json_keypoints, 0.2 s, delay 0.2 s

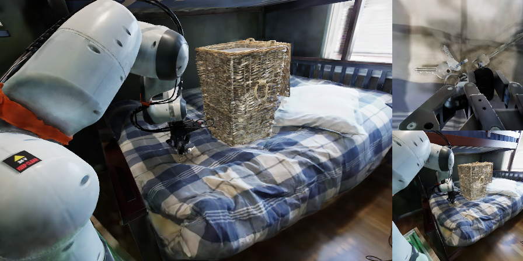R 587 346 19, 2 2 -100, -96 28 -1, 30. Camera 19 -300 573, 65 60 -46, 63 -77 -10
{"arm": {"points": [585.4, 343.9, 139.0, 611.3, 339.0, 19.3, 563.4, 353.1, 18.7]}}

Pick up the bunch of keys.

{"arm": {"points": [579.1, 338.5, 149.3, 588.1, 335.6, 29.3, 568.6, 341.5, 29.4]}}
